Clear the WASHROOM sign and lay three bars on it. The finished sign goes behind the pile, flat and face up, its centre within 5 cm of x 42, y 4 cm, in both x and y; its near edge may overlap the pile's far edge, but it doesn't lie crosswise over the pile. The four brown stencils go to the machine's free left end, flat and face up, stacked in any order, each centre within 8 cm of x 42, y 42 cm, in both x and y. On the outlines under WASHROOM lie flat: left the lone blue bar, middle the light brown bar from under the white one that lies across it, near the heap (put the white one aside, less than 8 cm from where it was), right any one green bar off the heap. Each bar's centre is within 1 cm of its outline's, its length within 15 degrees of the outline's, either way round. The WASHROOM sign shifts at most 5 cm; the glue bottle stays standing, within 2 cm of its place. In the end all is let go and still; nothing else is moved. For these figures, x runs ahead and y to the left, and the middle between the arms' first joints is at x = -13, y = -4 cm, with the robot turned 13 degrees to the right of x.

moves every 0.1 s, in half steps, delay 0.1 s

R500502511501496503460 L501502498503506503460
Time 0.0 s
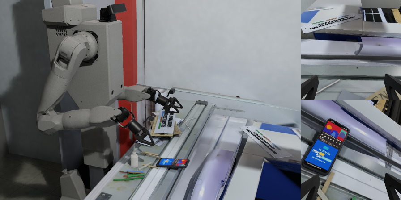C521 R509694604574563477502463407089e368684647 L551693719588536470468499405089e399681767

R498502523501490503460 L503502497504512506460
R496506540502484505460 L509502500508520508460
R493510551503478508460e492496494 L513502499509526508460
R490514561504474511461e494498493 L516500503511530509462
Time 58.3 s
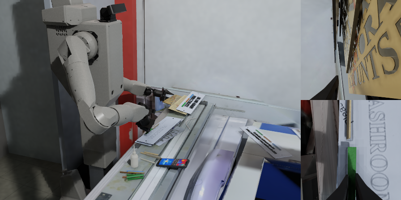C521 R501722698519584550589507454010e443652576 L546721862596525512475597498034e405668806

R495516502e484516506
R495508502e484514506
R493506501
R494506499499500502515
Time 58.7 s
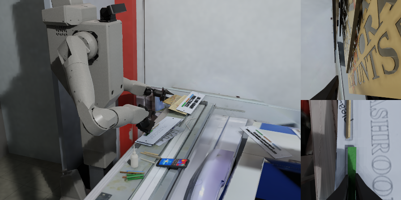C521 R501724699519584551589507454010e441654577 L546721862596525512475597498034e405668806

R496504498500500500515
R497502497500500500513
hold
hold
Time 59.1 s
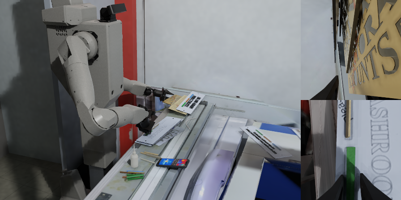C521 R501724698519584551589507454022e441654577 L546721862596525512475597498034e405668806

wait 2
R498496499
R498492499
R501478507
R506464516
R515468541504500500477
R525478561506500501477
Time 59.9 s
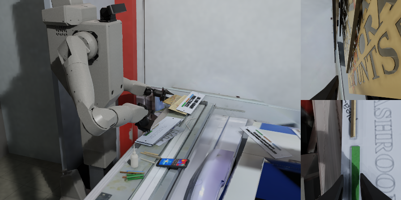C521 R499722700518585550589508455017e442655578 L546721862596525512475597498034e405668806

R521488577508500501490
R523494578506502501500
R518500569
R518504563504500502500
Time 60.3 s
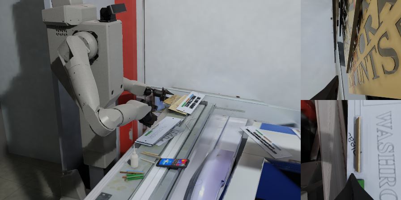C521 R504720713517583554589511455000e447659587 L546721862596525512475597498034e405668806

R518508549
R521512536
R517510527e528498521
R514510524e526494516
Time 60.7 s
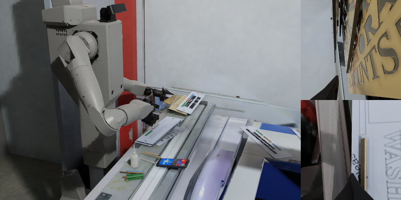C521 R506722721517582555588512455000e452663594 L546721862596525512475597498034e405668806

R518504508
R529494499
R530492491
R531494490
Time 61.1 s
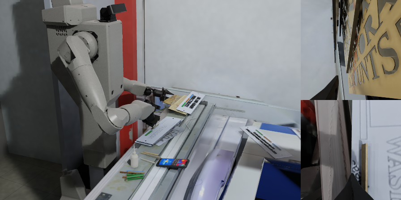C521 R508724723516582555589513456000e455662596 L546721862596525512475597498034e405668806

R523494493
R517488496500502496500
R511480500499502493500
R510476498497502492526
